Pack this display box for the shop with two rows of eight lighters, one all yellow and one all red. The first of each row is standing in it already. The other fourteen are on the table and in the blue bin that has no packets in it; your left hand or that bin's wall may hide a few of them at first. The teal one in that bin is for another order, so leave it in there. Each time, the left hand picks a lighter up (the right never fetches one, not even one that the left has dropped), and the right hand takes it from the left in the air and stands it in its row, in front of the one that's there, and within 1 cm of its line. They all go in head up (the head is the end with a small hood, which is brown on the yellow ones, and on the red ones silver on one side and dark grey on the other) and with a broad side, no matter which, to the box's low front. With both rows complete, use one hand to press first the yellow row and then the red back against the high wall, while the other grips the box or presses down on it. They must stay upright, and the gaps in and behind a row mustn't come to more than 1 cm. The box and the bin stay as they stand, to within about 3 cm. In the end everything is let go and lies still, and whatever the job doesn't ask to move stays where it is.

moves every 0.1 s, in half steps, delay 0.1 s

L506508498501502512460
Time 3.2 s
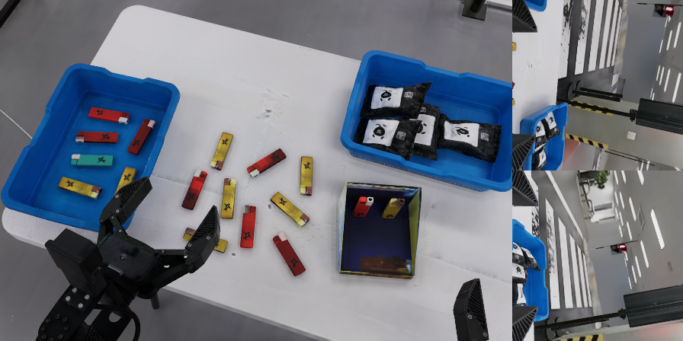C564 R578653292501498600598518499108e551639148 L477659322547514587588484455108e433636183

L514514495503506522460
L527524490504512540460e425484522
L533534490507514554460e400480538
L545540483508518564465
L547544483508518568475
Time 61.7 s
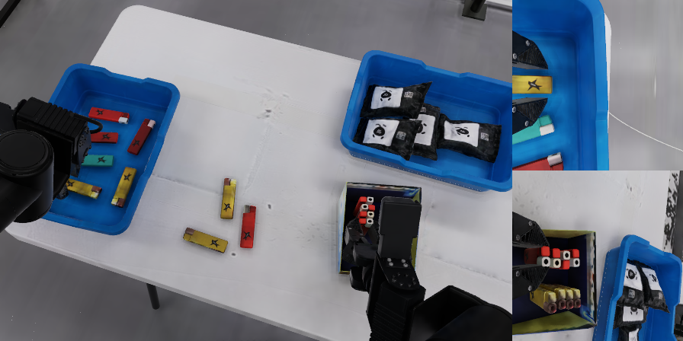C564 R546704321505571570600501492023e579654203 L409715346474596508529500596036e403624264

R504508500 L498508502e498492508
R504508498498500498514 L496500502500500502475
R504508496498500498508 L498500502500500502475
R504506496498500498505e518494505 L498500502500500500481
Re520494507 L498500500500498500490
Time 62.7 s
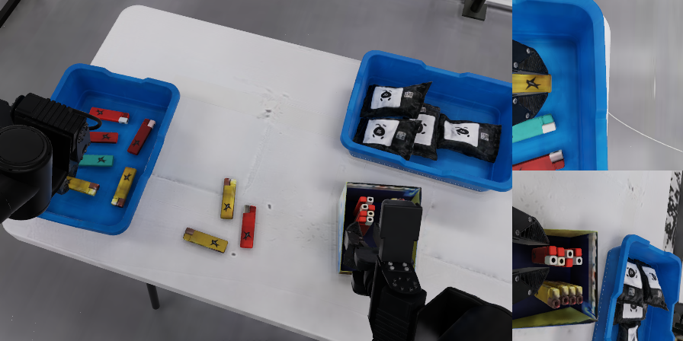C564 R546701318505571570600500493031e584653203 L409710346474596507529501596023e401620265

R482458475512482493500e547486483 L555444489501512478490
R471458482515470489511 L581448483500518468490
R461456490519464485511 L603456480500522460490
R463458492521462483509 L617460475499526454490
R457460491521460485500 L619460473499526452490
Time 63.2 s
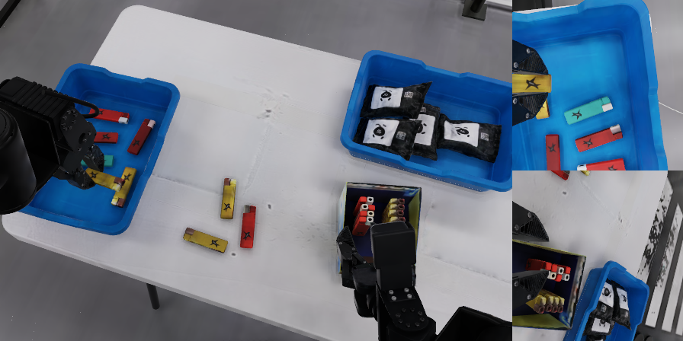C564 R540690314494561579598490515040e595649200 L430698342502600508541491591023e394611262

R461460490521460485500 L619460473499526452490
R459460490521458485500 L619462473499526452490e511544479
R461462490521460483500 L617462475499524454490e525574478
R461462488521460483500 L619466475499522452490
R459462488519460485500 L619460477499522452490
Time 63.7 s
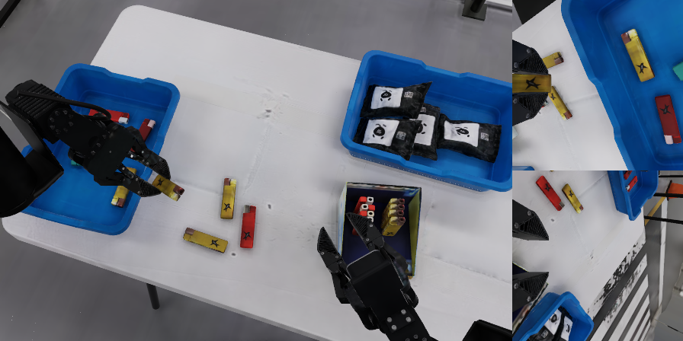C564 R529679313472547584584470545042e608640203 L462688334546589501554471579023e396617258

R463464490519462485500 L619460479497522452490e558576505
R463462490521462485500 L621462475495522452490e573584508
R465464490521460485500 L625458479497520450490
R466474498517466487500 L611466481498518458490
R470484506513474487500e503490522 L603474482496514462490
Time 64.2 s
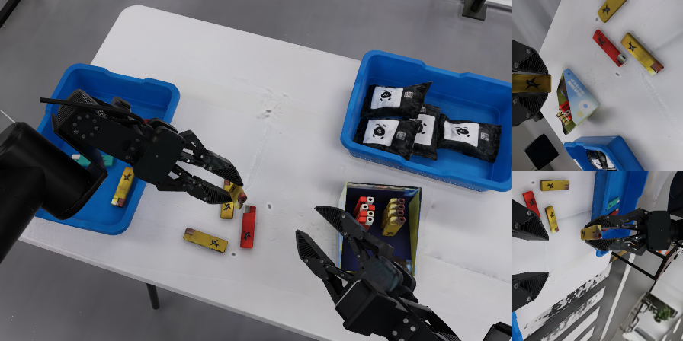C564 R518669311448537577558449564042e616632209 L493678326578561485553450569022e411634260

R471496516508484494500e489504523 L580484489498508474490
R473504526504492498500 L560496494499504484490
R481510523 L536506496500502494490
R487510517 L524510495e500498506
R494508508 L510504499e492494506
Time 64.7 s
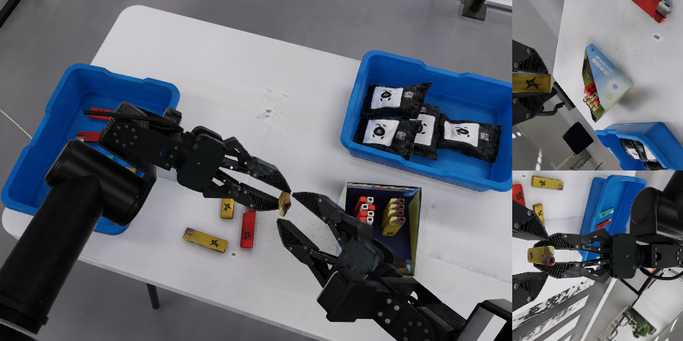C564 R511668316441535573548442566042e613633215 L510676323586547480548443567022e426644261

R500504502
R502504498
R502504498
R502502498
hold
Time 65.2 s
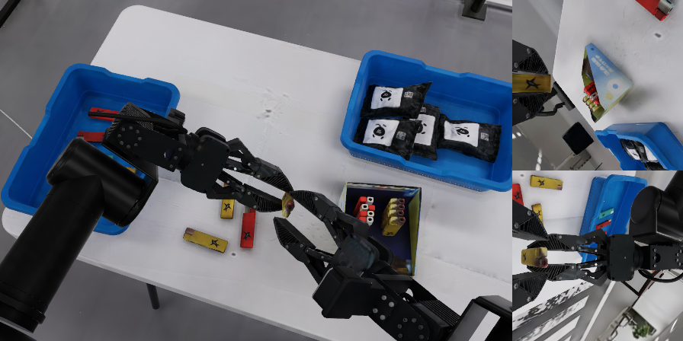C564 R510669316441535573548443567042e613633216 L511677323586548479548443567022e425643261

hold
hold
hold
hold
R502500500500500500470
R504498500500500500470
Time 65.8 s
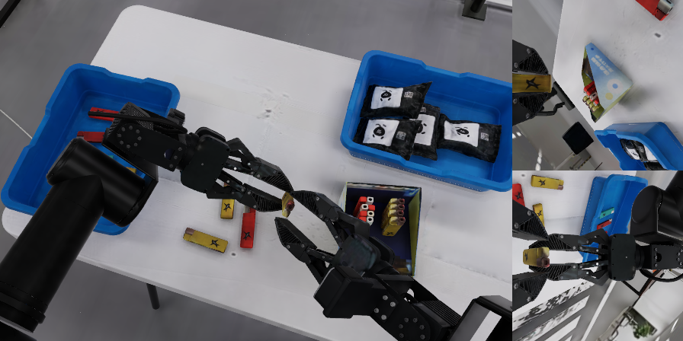C564 R511669316441535573548443566038e613633216 L511677323586548479548443567022e425643261

R504498500500500500478
R502498500500500500490
R500500500500500500490 L498500500500500500515
R500500500500500500490 L498500500500500500515
R504496494 L488494503502500500509
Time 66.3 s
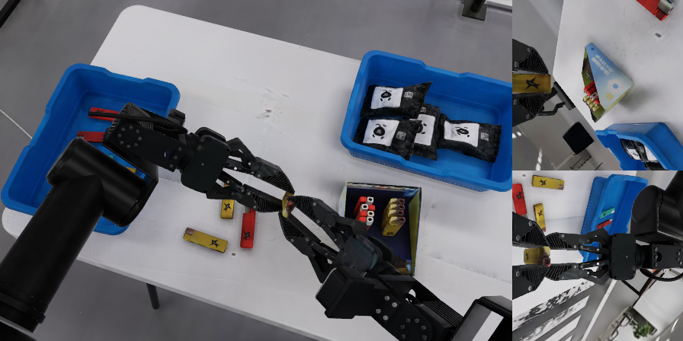C564 R511669316441535573548443566023e613632215 L511677323586547479548443567028e425643261

R509494489 L478488505
R521496485498506502490 L459488512512498503500
R529498482494510504490 L447488519522496503500
R539510484488520509490 L434498528542492505500
R547516489485528511490 L432510534557490509500
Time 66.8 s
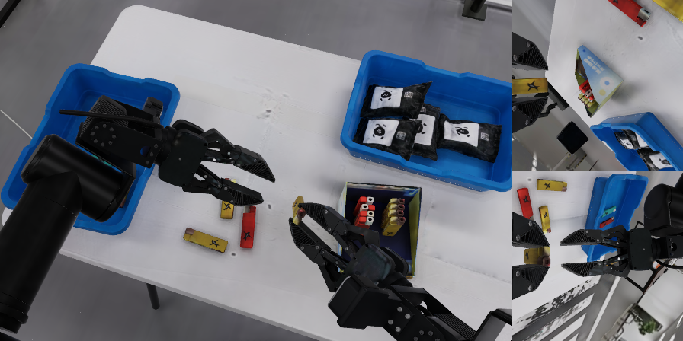C564 R516668313445536575553446565023e615632211 L501675327585551488547435559034e421642259

R549524489481534513490 L428518534565488512500e465500448
R554524495481538515490 L426520538571486512500e482514435
R552526495481538515490 L420522537571488516500
R552526497481538515490 L420522539569488518500
R552524497479538517490 L411520547566492526500
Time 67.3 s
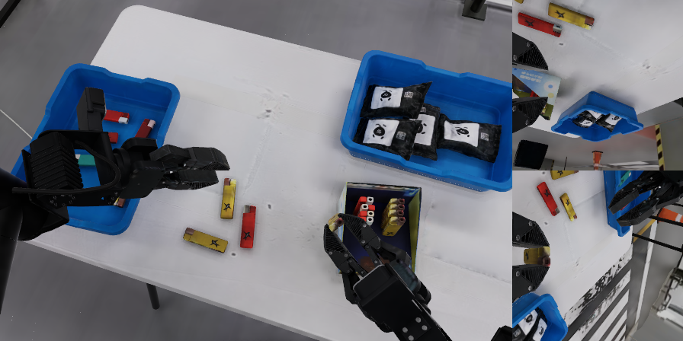C564 R530675311466544583578464551023e613636202 L483680337577555531553417516034e417644246

R552524497479538515490 L397524554564496538500e479498445
R552524499481538515490e458536468 L381530561561500550500e447476455
R552526497481538515490e454536469 L377536557554504561500e440466466
R556530495479538515490 L391536551532512566500
R558528499481538515490 L403538546514516565500
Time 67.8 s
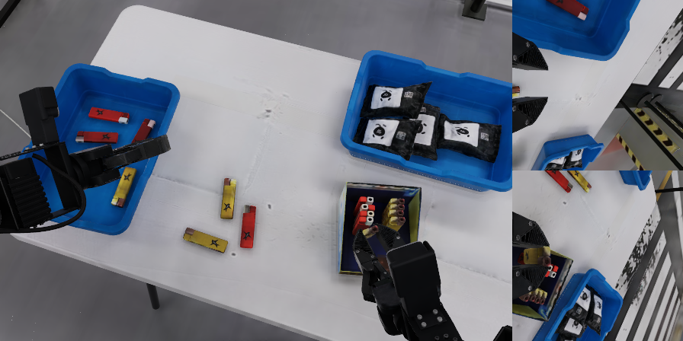C564 R544682310488557581595484526023e604643196 L455688353554559560582446480034e411642238

R558528499481540515490 L405534552502518566500
R554532497479538515490 L411540547490516567500
R545540507485530513490 L440542540491512553500
R539548516488524509490 L470548530494510538500
R523558521492514504490 L505562512495506520500
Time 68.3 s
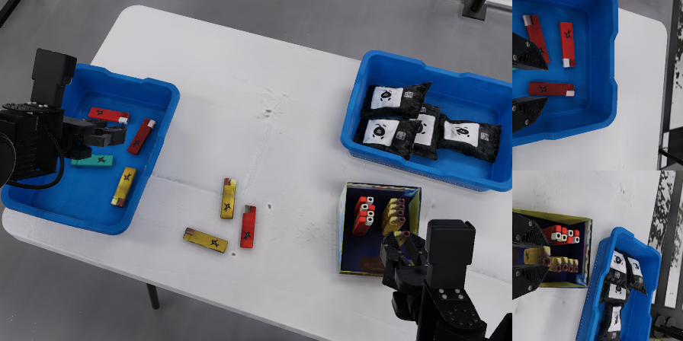C564 R557691311505569572600499495023e594650195 L433700365521582554594497467034e404631254

R510560529496506502490 L524560507496502508500
R501548522 L528550498
R499534516 L522534499
R500518508 L510516499
R498506502 L504508498
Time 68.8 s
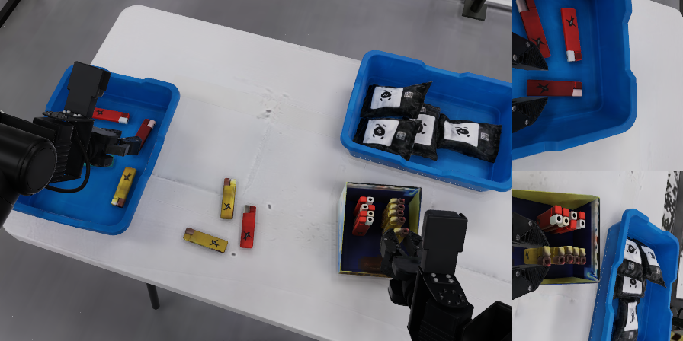C564 R559701316506571571600500492023e591651197 L438709366519583552594500466034e408633258

Re490504499
hold
hold
hold
hold
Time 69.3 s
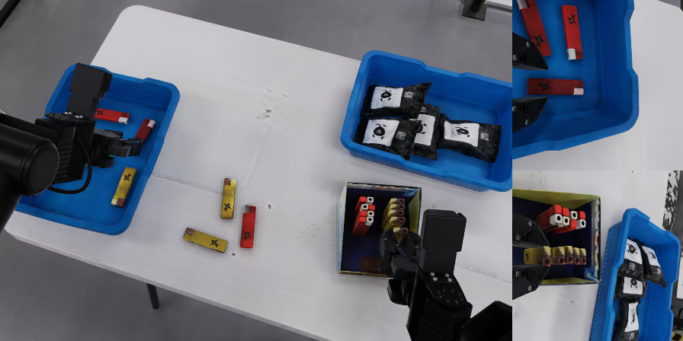C564 R559701316506571571600500492023e590651197 L438710366519583552594500466034e408633258

R500506504 L504508504500502500500
R502510508 L507514510500504500500
R505512510500498500490 L509518510
R503512512 L508520508
R504512508 L508520504
R504510504 L504518504
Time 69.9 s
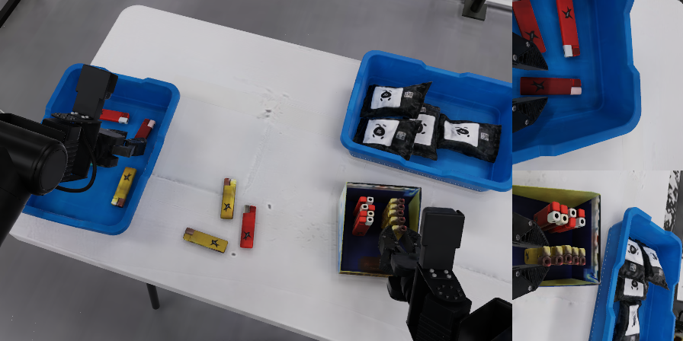C564 R559704318505571571600500493023e590651198 L439713368519583552594501465034e410634260

R500506502 L502512504
R500508500 L504508502
R500508498498498500514 L504504500500502498478
R500508498498498500508 L504502498500502498478
R502506498498500500505 L498502498500500500483
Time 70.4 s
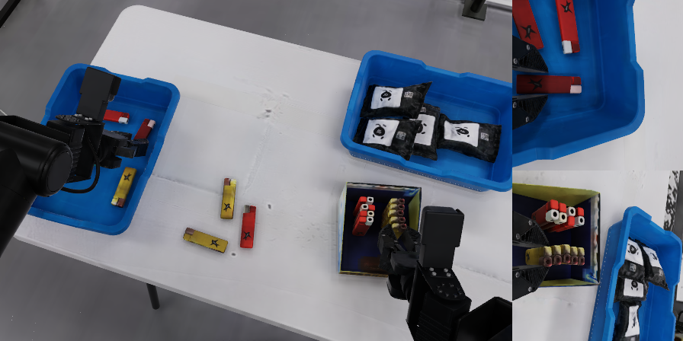C564 R559704319505570571600500493028e590651199 L440716369520583552593500464026e411634261

L498502498500500500490
R502494494 L496486496500500500490
R501486488 L492468496500500500490
R499472478502498500500 L488436501
R498464472 L486414501
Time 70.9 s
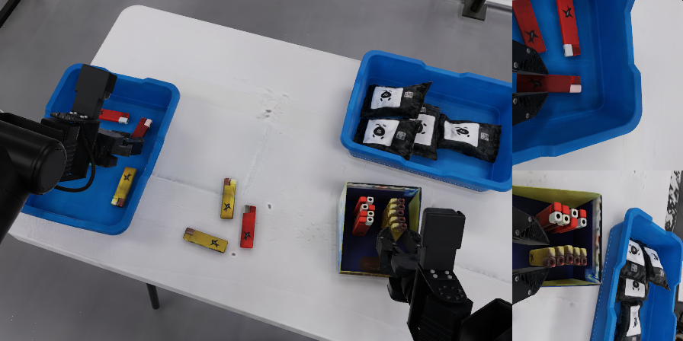C564 R559702316504571571600500494031e592650197 L438710368520583551593499464023e408631260

R486462475508488502500 L494406496502506500490
R475462483514478505500 L503410490502514498490
R465470490522466507511 L533430474504534492490
R456472497526458506511 L554448461505548490490
R454480495526456506509 L571474444503560490490
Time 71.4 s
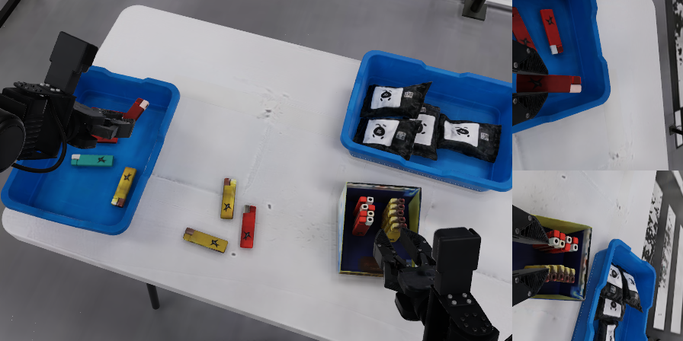C564 R553693314487560579599504514036e600646190 L442691364533581549586497449023e400623259

R450478499529456508500 L586488435503570486490
R454482499529456508500 L590494433507570484490
R456480501527456508500 L588494435509568479490
R460482502526456506500 L586492435511566475490
R458480504528456506500 L587488439514564471490
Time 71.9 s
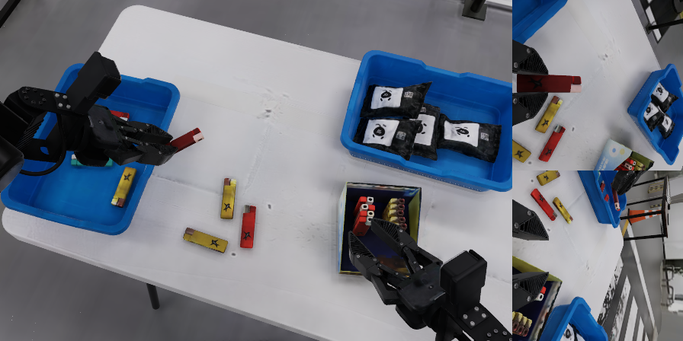C564 R539685313448535578584503555042e608641189 L465686348569569522537492408023e395617258

R458482504529458508500e476520535 L589488439516560465490
R456480505529458508500e467524548 L589486443516558461490
R458480506529458508500 L589486445517554457490
R459478510529458508500 L591482448519548451490
R457484513524464507500 L585488453515542455490
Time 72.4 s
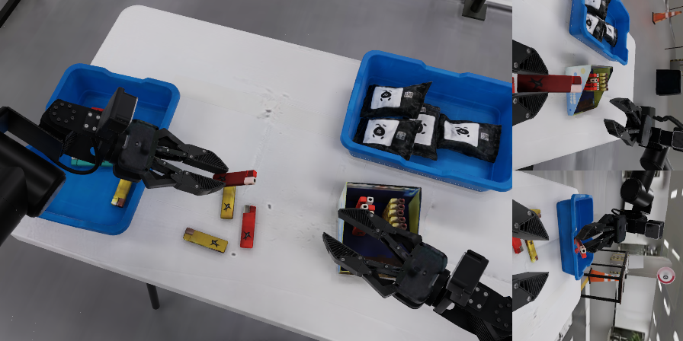C564 R526678313417510555554489583042e601645201 L488681331591540485482505402023e410631262

R457488517520472505500 L580490459512536461490
R457494519512482503500 L564492472508522473490
R459498520506490502500 L555498481505512484490
R467500514 L533500488502506494490
R475500510 L524500493
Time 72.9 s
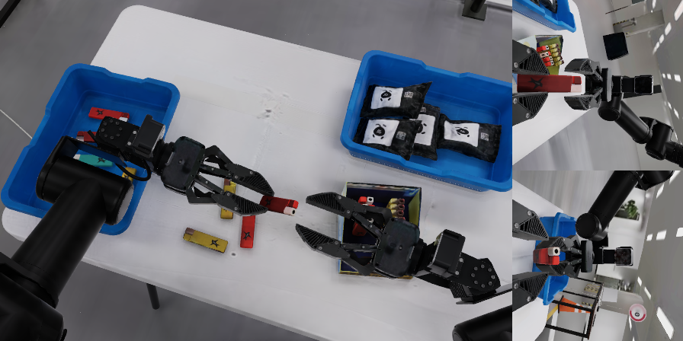C564 R515675317408501539538479590042e590647217 L505680322592518466462520410023e432641270

R488502505 L510500497
R496502502 L504500498e494494504
Le492494504
hold
hold
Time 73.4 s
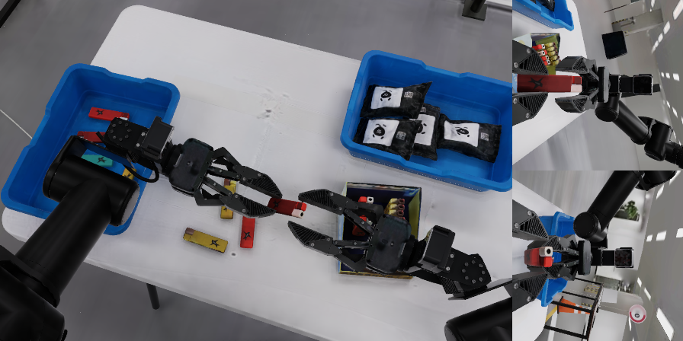C564 R513676318408501539538479590042e589647219 L507680321592518465462520410023e432641270

hold
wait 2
R500500500500500500470
R500500500500500500470
R500500500500500500478
R500500498500500500490
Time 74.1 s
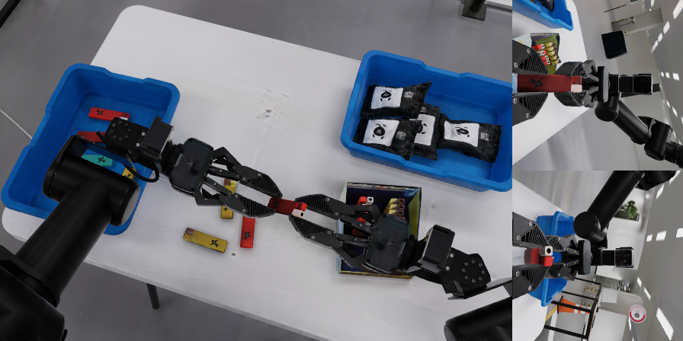C564 R513675318408501539538479590023e589647219 L507680321592518465462521410023e432641270

R500500498500500500490 L498500500500500500515
R500500498500500500490 L498500500500500500515
R508500496 L488498505500500500512
R516500493 L476496507500500500505
R528504492494508498490 L463500510502498508500e468480508
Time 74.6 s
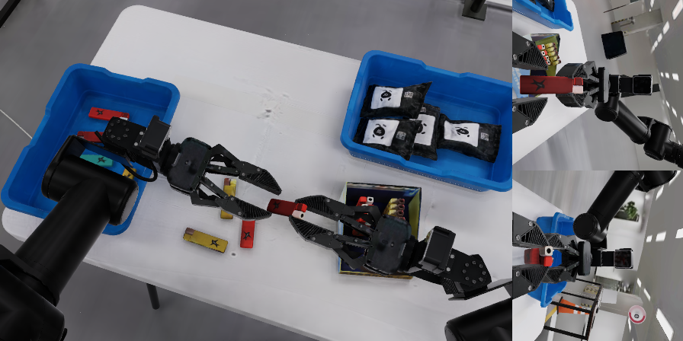C564 R514675317408501539538479590023e590647217 L506680322592518465462521410035e431640270

R537504490490516497490 L455506513505498514500e452474505
R543510485480532493490 L458520501508498528500
R543512485471544492490 L470528494510496535500
R539514478467550490490 L471536482511498543500
R539512480465554490490 L477540479511498545500
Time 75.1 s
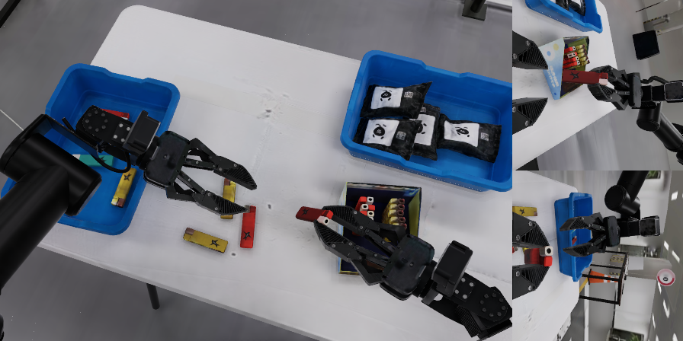C564 R525680316423516562561492579023e601646201 L496684324587540472462518409036e417632269

R537510478463554490490 L479540477513498547500
R537510482463556490490 L481540477511496547500
R539510482463556490490 L481536477511496545500
R537510484463556490490 L481536479511496545500
R537508488465556490490 L481536479509496546500
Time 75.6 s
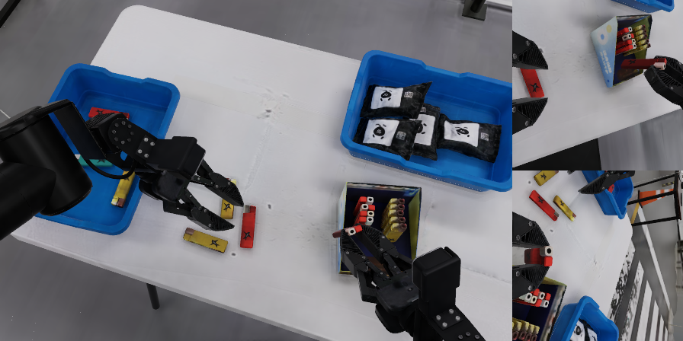C564 R537686311467549581593504536023e600645188 L489695322563576483462510408036e403621266

R538510492467554490490 L483534481509496546500
R532524502473544492490 L483534483509494546500
R527534510480534495490 L485534483509494546500
R519552519486520497490 L491534483506496540500
R510556529494508498490 L495534484506498532500
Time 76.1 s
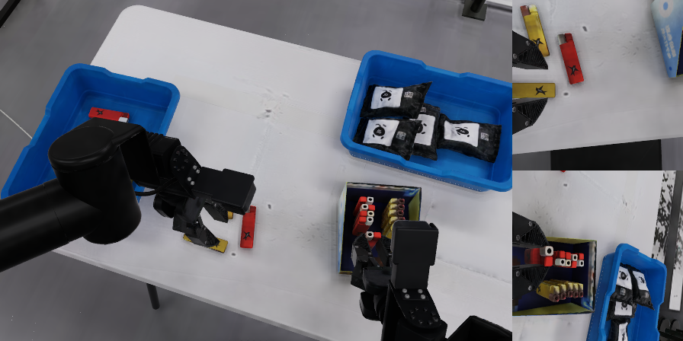C564 R546694312504570572600500495023e580655194 L482707319522597494466502406036e405622269

R505546524 L497530488503498520500e530528506
R501534516 L501524490501500512500e522522501
R501516510e517496513 L500514494
R500506502e517496509 L500504496
R506500502
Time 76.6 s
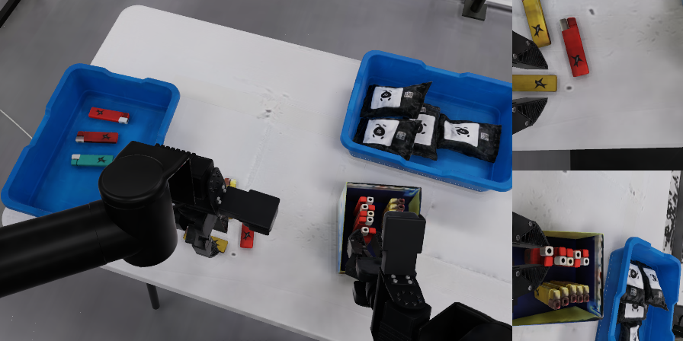C564 R546701316504570571600500494023e579655197 L481711317511599496467500406036e411626271

hold
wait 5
R500506502 L502508500
R500510506500502500490 L502514502
R498510508 L504520500
R497510510500502502490 L504524498
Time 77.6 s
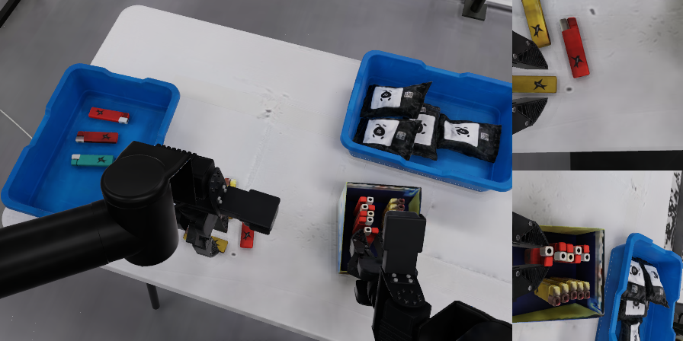C564 R547703316506571571600499493023e580654198 L481713318511599496467500405036e411627271

R496508508e511496511 L504522496
R496506504e517496511 L502520496
R500506502 L502514496
R498506500 L502510496
R498502500500500500514 L502506498500500498475
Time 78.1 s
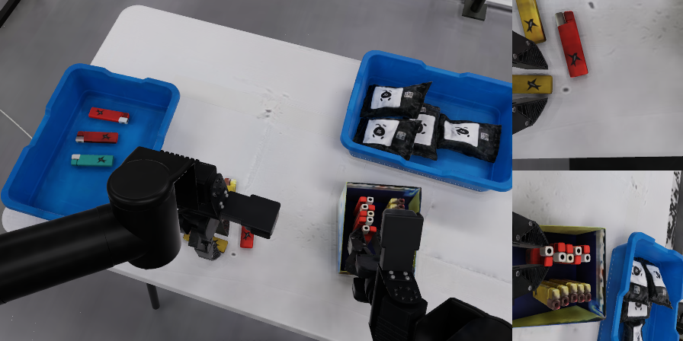C564 R547704317506571570600500492023e582654200 L482717317511599496467500405036e413628270

R498502500500500500508 L502504498500500498475
R498502500500500500506e514496507 L500502498500500500482
Re516494507 L500500500500500500490
R500490496 L500488500500498500490
R497484488 L500478500500498500490
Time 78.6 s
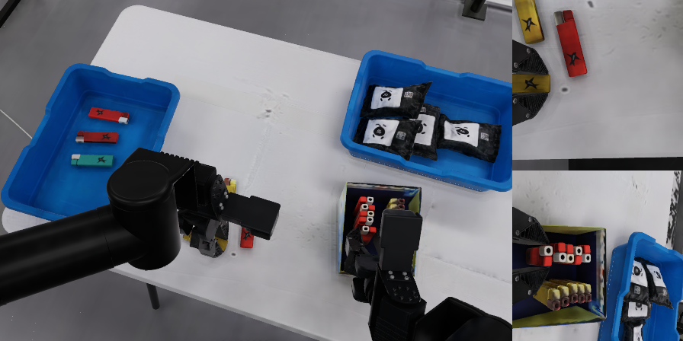C564 R547705317506571570600500492031e583653200 L482717317511599496468500405022e412629270

R497472478 L506462502500490492490
R496464470502498500500 L512454503499482486490
R492460472506492498500 L520454505501466478490
R489462477508486496500 L528458504500452470490
R485468483512478493511 L530462502498444466490
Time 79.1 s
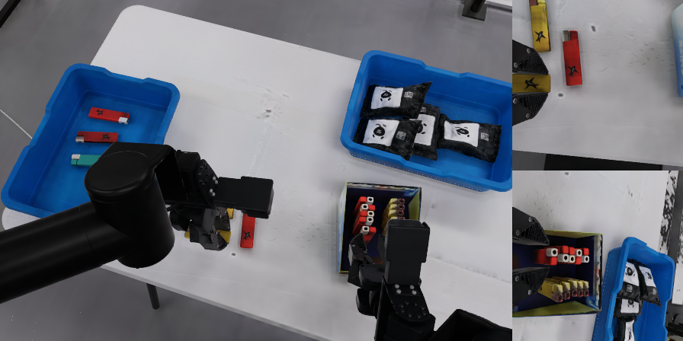C564 R546697312505569573600498495031e587652196 L484708318524597499488502401022e410629266

R481470489515474491511 L534464500498440462490
R482472493515472491509 L536466500496438462490
R480470493515470491500 L532468500492438462490
R484472493517470491500 L534466502482444463490
R480472493517470491500 L532466502472446464490
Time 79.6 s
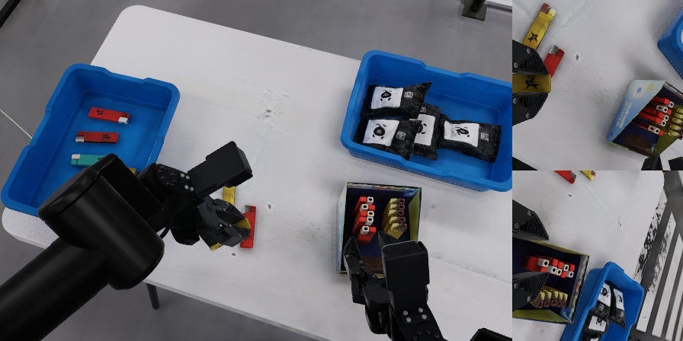C564 R543689310491558581598489519042e599647194 L493699319550585515541492409022e415642249

R481474491515472489500 L533462508464450466490
R481472491515472491500 L534462506458454466490
R481474491515470491500 L531454512456456465490
R490486493510482495500 L513476511473472482490
R490486495510484495500 L517464509461464476490e478480541
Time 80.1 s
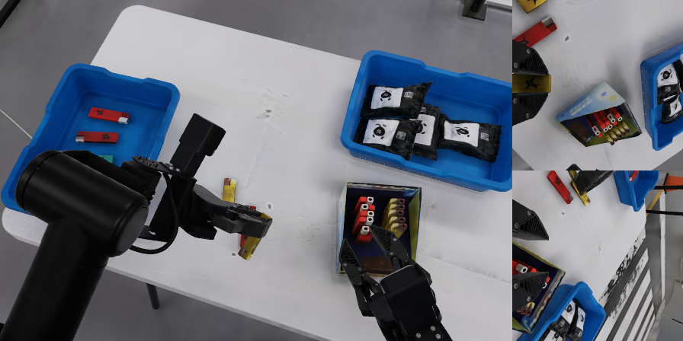C564 R539682309475547585588475540042e611639193 L502693319567573513562454436022e429651246

R486478493514476493500 L527450510444454469490e501486548
R485476491515472491500 L533440512430448464490e515492545
R485476491515472491500 L535430514414446467490e489476559
R487478491515472491500 L535426516398446470490e472462566
R490476493515472489500 L527432514382448477490e466452576
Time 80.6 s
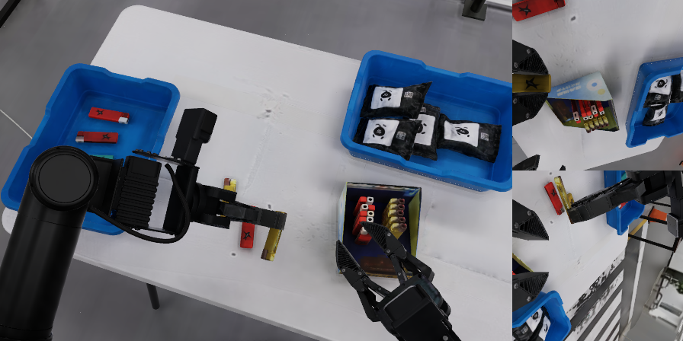C564 R534675308457537582573461556042e618632194 L510687319576565507563430468022e427648253

R490478493515472489500 L519442511367452482490e471452578
R488476495515472491500 L512454507357456486490e482456571
R490478493515472491500 L510464503353462491490e494466560
R488482501514478493500 L514478497363470494490e505478546
R484490507510482495500 L521486489381478495490e522496527
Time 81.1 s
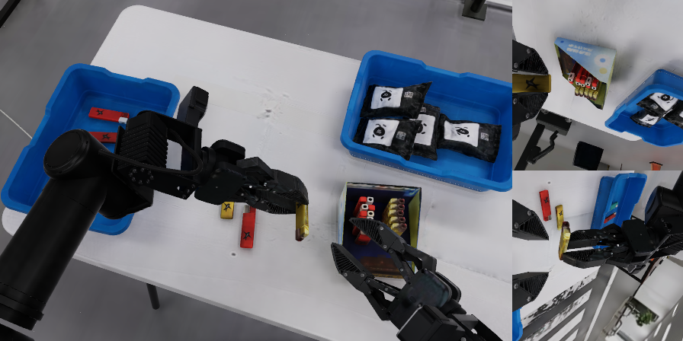C564 R531669307441531575554446565042e622627196 L516676321584553489554421529022e425643261

R477496517506488498500 L531498482422488497490
R475504526504494500500 L537506486470496498490
R477506521 L528506492492498498490
R483508515 L520504495
R492504506 L510504497
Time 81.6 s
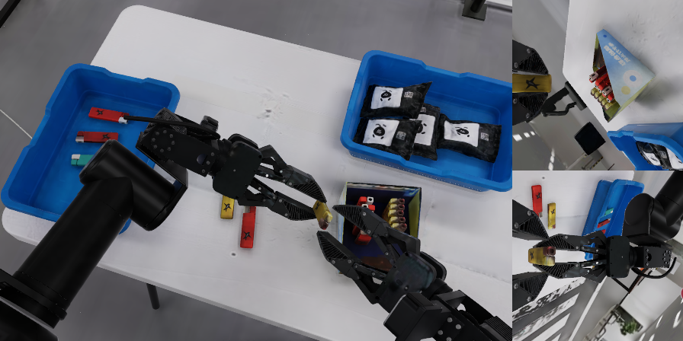C564 R525669311437529572548442566042e619630201 L523676319587543474548442566022e430644264

L504502498
hold
hold
hold
hold
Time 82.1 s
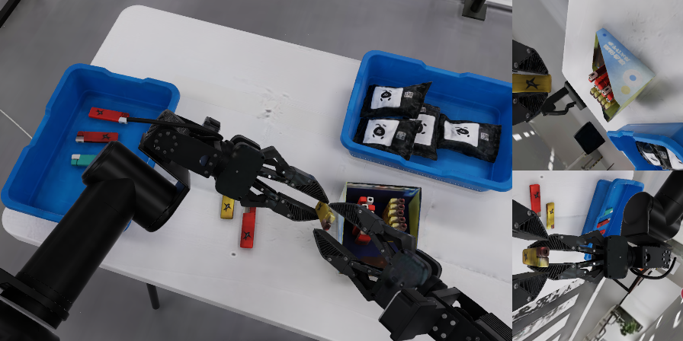C564 R524669312436529571548442566042e618631202 L524677319587542474548442566022e431644264

hold
hold
hold
R500500500500500500470
R502500500500500500470
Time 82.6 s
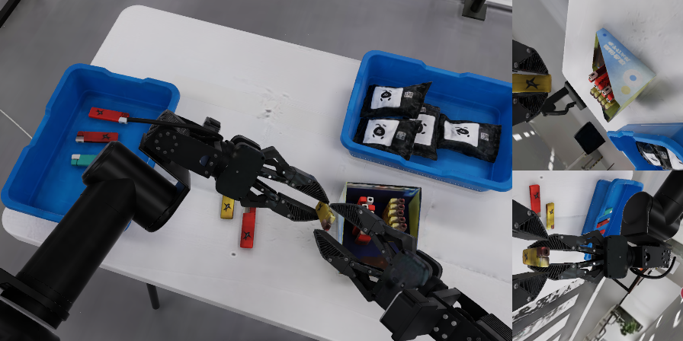C564 R524669312436529571548442566038e619630202 L524677319587542474548442566023e431644264

R502500500500500500478
R500500498498500500490
R500500500498500500490 L500500500500500500515
R500500500500500500490 L500498500500500500515
R506498494 L488494505500500500512
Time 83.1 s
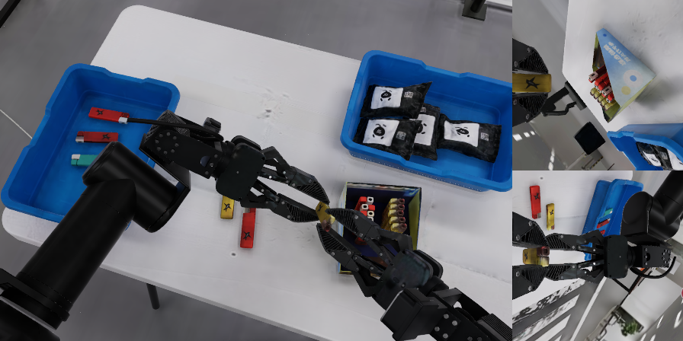C564 R525669312436529571548443566023e619630202 L524677319587542474548442566028e430644263

R509496489 L478490507500500500505
R521498485494508502490 L463494510508500508500
R529500482490516507490 L455498511517500511500
R541514484481532513490 L454516507533502522500
R549526487471546518490 L460534502546504531500
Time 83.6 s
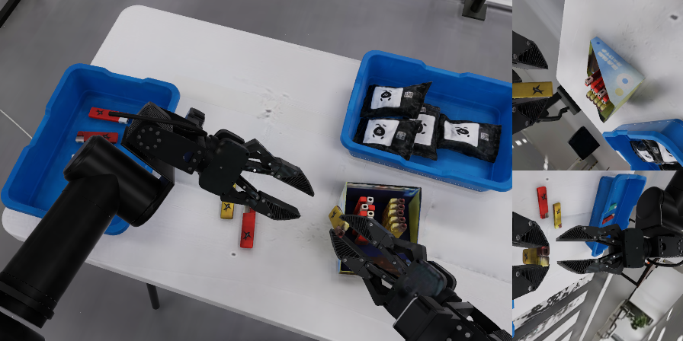C564 R531670309443531576557448564023e620629198 L516677321584550478552440561036e426643262

R551534489465556520490 L466542496552506537500
R552536491465560522490 L468546494554506539500
R550536493463560524490 L469548492553510543500
R554538495463562524490e433564480 L467548492551512545500
R554534501465562522490e415570487 L471548492549514547500
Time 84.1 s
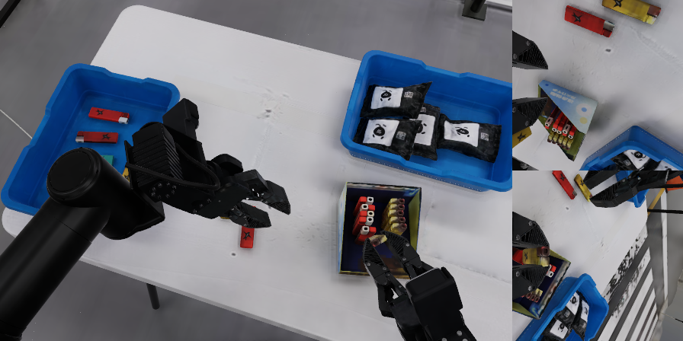C564 R546681307480551584592480535023e614636192 L507689321558581506577443527036e418642255

R554540497465562522490 L471552488545514549500
R549544509473548518490 L471550488539516552500e498500494
R537552516479536515490 L471550488535518556500e506502504
R526558525486522507490 L477548491529516550500
R512560527494510502490 L486546493522514541500
